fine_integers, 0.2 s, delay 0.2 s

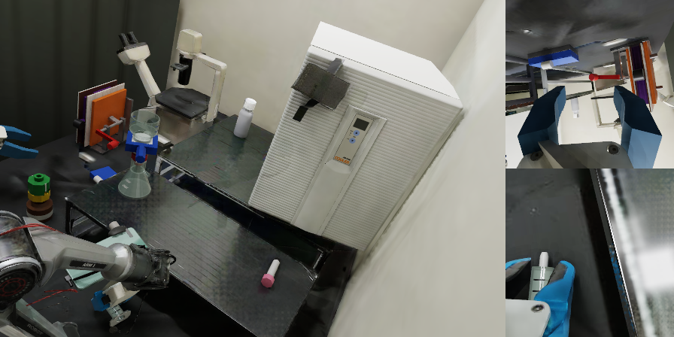R 183 -207 23, 18 46 -87, 94 -34 1, 24. L 368 266 134, 85 -34 -40, 43 89 14, 60. Camera -253 -536 786, 83 21 -51, 40 -87 29
18273,-20695,2304,-22782,-16096,-6122,2368,36807,26598,13419,5292,19147,-1481,6029

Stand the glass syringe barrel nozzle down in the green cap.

18757,-15254,10847,-21015,-19924,-7081,0,36803,26594,13428,5299,19136,-1465,6070
